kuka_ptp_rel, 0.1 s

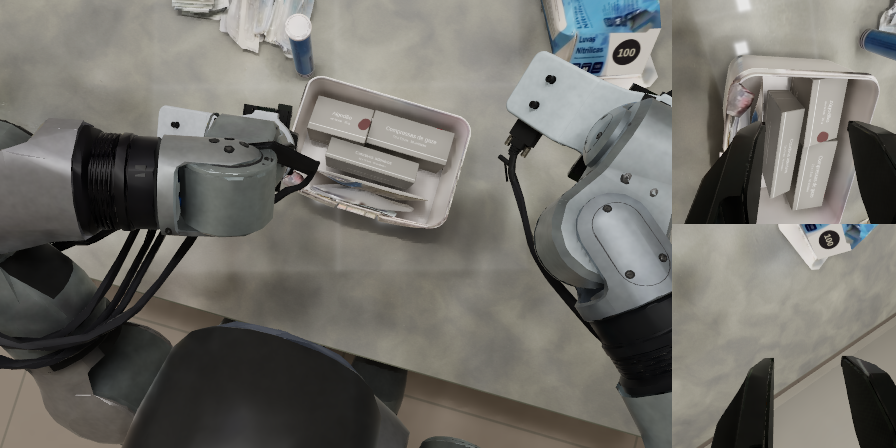R joints -155 -62 121 -6 39 61 60, 343 -195 289, 47 -29 -84, 84 -17 52, 30. L joints -149 53 -106 -21 85 -79 16, 251 106 198, 28 11 -95, 94 14 30, 39. Camera 157 4 695, 7 2 -100, 31 -95 0

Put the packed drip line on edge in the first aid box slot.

R: GRIP(29.8)
L: PTP_REL {A1 -1.62, A2 0.59, A3 -1.47, A4 -0.50, A5 0.57, A6 0.14, A7 0.75}
L: GRIP(39.7)
